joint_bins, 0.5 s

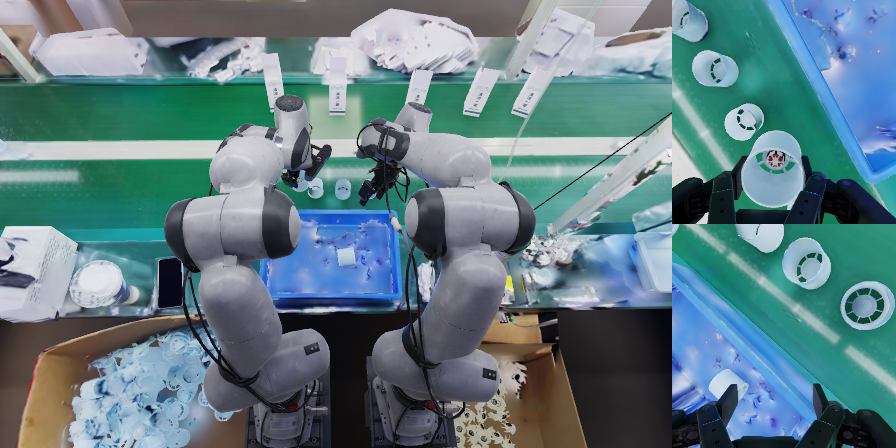R joints -13 25 15 -112 13 119 -44, 542 -93 132, -26 30 -92, 54 -74 -40, 76. L joints 19 22 -23 -115 12 136 109, 611 138 158, 3 0 -100, -85 52 -3, 56. Camera -107 46 1220, 46 -2 -89, -2 -100 1

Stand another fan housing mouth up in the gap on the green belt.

116 110 137 99 145 139 77 218 125 156 140 153 134 130 106 45
